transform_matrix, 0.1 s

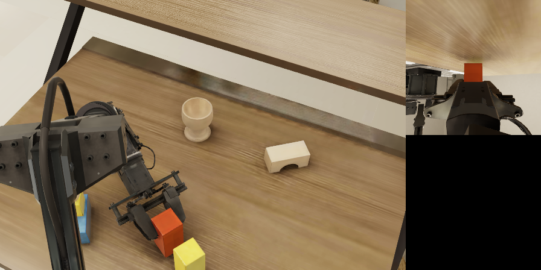R 236 69 50, -44 -76 -47, 87 -50 -1, 29. Camera -26 -114 604, 58 28 -76, 44 -90 0
matrix: 0.232 0.866 -0.444 0.236 0.411 -0.501 -0.762 0.069 -0.882 -0.006 -0.472 0.050; gripper: 0.029

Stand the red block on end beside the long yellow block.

matrix: 0.234 0.867 -0.439 0.238 0.409 -0.498 -0.765 0.065 -0.882 -0.001 -0.472 0.048; gripper: 0.019
